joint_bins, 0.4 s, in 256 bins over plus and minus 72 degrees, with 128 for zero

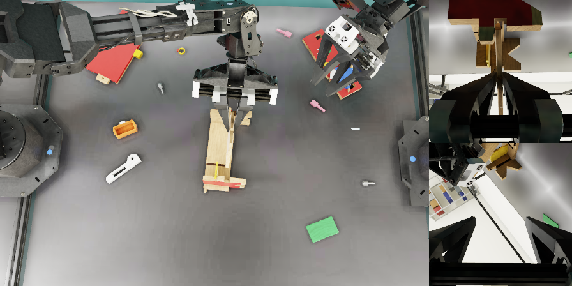R joints -54 -5 38 61 79 -10, 108 -167 178, -59 63 -50, 3 -60 -80, 60. L joints 21 35 -18 -37 92 -61, 45 -3 110, -65 5 -76, -7 -100 -1, 6. Camera -173 14 812, 25 2 -97, 3 -100 -1

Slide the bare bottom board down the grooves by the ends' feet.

128 128 128 128 128 128 255 128 129 130 128 126 130 0
